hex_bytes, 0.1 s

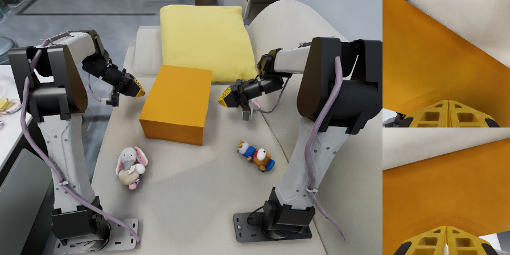R 115 461 445, -84 54 5, -21 -24 -95, 0. L -175 462 483, 76 65 -4, -26 36 90, 0. Camera 559, 1 82 58, 100 -1 0

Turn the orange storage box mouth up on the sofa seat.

80B80480C7F87FE80BFFF800800800800808807FFF
